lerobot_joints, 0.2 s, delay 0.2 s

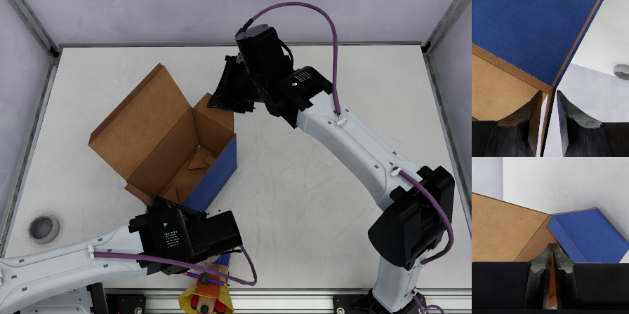R joints 35 112 107 -35 -12 45, 398 53 240, 50 61 -62, 13 -76 -64, 2. L joints -70 80 65 -74 -40 44, 191 161 193, 61 21 -77, -75 45 -48, 17. Camera -25 -3 869, 42 1 -91, 0 -100 -1
{"right_j1.pos": 35.5, "right_j2.pos": 111.7, "right_j3.pos": 106.8, "right_j4.pos": -34.5, "right_j5.pos": -11.5, "right_j6.pos": 45.1, "right_grip.pos": 2, "left_j1.pos": -69.9, "left_j2.pos": 79.5, "left_j3.pos": 64.9, "left_j4.pos": -74.1, "left_j5.pos": -40.4, "left_j6.pos": 44.0, "left_grip.pos": 20}

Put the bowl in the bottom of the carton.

{"right_j1.pos": 33.7, "right_j2.pos": 107.8, "right_j3.pos": 112.1, "right_j4.pos": -45.5, "right_j5.pos": -13.4, "right_j6.pos": 42.7, "right_grip.pos": 23, "left_j1.pos": -78.9, "left_j2.pos": 78.7, "left_j3.pos": 75.3, "left_j4.pos": -90.0, "left_j5.pos": -42.0, "left_j6.pos": 29.9, "left_grip.pos": 46}
